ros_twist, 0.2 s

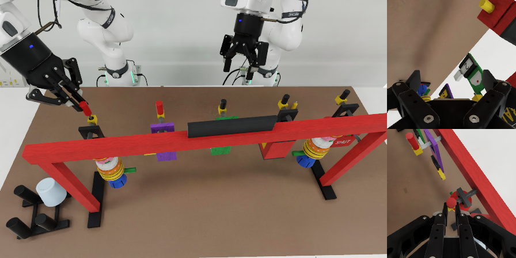R 671 -286 458, 21 48 -85, 90 -43 -2, 15. L 518 110 403, 49 -16 -86, 75 57 33, 88. Camera 1047 -42 876, -58 3 -81, 3 100 2

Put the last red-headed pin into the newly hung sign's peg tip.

right_twist: {linear: {x: -0.001, y: 0.000, z: 0.002}, angular: {x: 0.00, y: 0.00, z: 0.00}}
right_gripper: {position: 0.000}
left_twist: {linear: {x: -0.109, y: 0.219, z: -0.066}, angular: {x: 0.45, y: 0.12, z: -0.51}}
left_gripper: {position: 0.087}
